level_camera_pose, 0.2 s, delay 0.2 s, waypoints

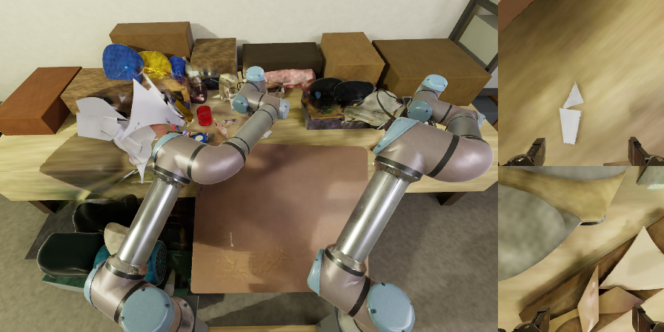R 685 845 858, -1 99 10, 100 1 1, 88. L 53 852 968, 13 98 14, -75 0 66, 88. Camera 922, -2 78 63, 100 2 0
R671711464499599510600501501088 L513713492513598514425500566088

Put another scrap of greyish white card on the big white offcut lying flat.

R671711464500599510600500502088 L521714491515598515428500570087
